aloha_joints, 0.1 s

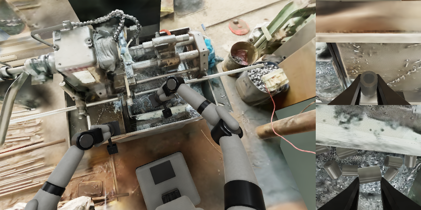R joints -50 22 -46 -61 -79 -65 -35, 513 -112 94, 8 17 -98, -9 98 17, 28. L joints -56 53 -63 -104 -65 -44 -49, 451 150 160, 29 -3 -96, 12 99 0, 19. Camera 256 -22 986, 26 -10 -96, -35 -94 0
[-0.976, 0.919, -1.093, -1.813, -1.128, -0.769, -0.849, 0.21, -0.865, 0.387, -0.805, -1.066, -1.377, -1.130, -0.607, 0.31]

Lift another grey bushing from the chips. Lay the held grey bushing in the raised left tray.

[-0.980, 0.917, -1.092, -1.814, -1.126, -0.771, -0.851, 0.00, -0.867, 0.372, -0.793, -1.040, -1.388, -1.151, -0.600, 0.00]
